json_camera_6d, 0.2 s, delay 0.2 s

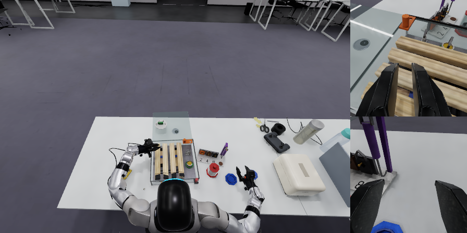R 401 310 941, -10 -58 81, 99 -5 9, 50. L -104 186 975, 83 -5 56, 44 68 -58, 13. Camera 1027, 2 -65 -76
{"right": {"position": [0.401, 0.310, 0.941], "rotation": [0.009, -0.810, -0.587, 0.995, -0.052, 0.087], "gripper": 0.050}, "left": {"position": [-0.104, 0.186, 0.975], "rotation": [0.356, -0.728, -0.586, 0.436, 0.684, -0.585], "gripper": 0.013}}

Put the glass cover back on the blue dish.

{"right": {"position": [0.444, 0.342, 0.918], "rotation": [0.037, -0.845, -0.533, 0.999, 0.046, -0.004], "gripper": 0.050}, "left": {"position": [-0.104, 0.186, 0.975], "rotation": [0.354, -0.729, -0.587, 0.437, 0.683, -0.585], "gripper": 0.012}}
